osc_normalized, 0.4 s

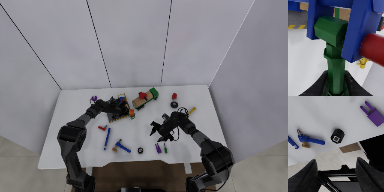R 226 -83 168, -13 48 -87, -51 -78 -35, 49. L 401 89 136, 23 -68 -70, 42 -58 70, 18. Camera -105 -28 1071, 56 1 -83, 2 -100 -1

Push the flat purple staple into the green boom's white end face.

[-0.134, -0.105, -0.128, -0.184, -0.240, 0.330, -0.01, 0.000, 0.000, 0.000, 0.000, 0.000, 0.000, 1.00]
